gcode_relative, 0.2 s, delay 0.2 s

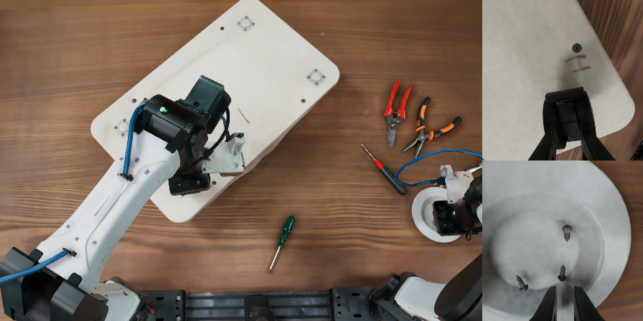R 161 -417 33, -1 -18 -98, 0 -98 18, 11. L 237 123 187, 3 6 -100, -99 -16 -4, 17. Camera 33 26 909, 30 0 -95, -2 -100 -1

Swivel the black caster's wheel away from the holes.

T1 G91 G1 X0.5 Y-0.1 Z0.5 A-0.1 B-0.1 C0.2 S10.8
T2 G91 G1 X-0.4 Y0.3 Z0.0 A0.0 B0.4 C-2.5 S15.8
